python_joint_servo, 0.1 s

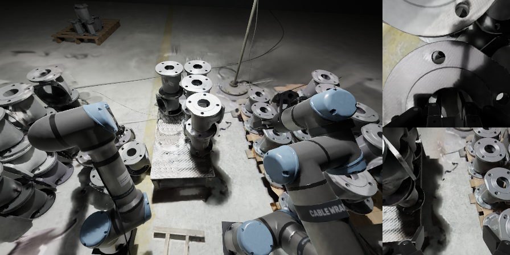R joints -71 -52 -111 -78 82 16, 369 -356 626, 48 2 -88, 2 -100 -2, 87. L joints -59 -121 -103 -46 90 -189, 583 502 186, 0 0 -100, -63 77 0, 27. Camera -52 -43 1112, 64 1 -77, 5 -100 3
right.servo_j([-1.237, -0.916, -1.937, -1.370, 1.438, 0.279])
right.gripper.move(0.087)
left.servo_j([-1.029, -2.118, -1.794, -0.799, 1.574, -3.290])
left.gripper.move(0.027)

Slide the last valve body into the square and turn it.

left.servo_j([-1.028, -2.111, -1.765, -0.834, 1.574, -3.289])
left.gripper.move(0.007)
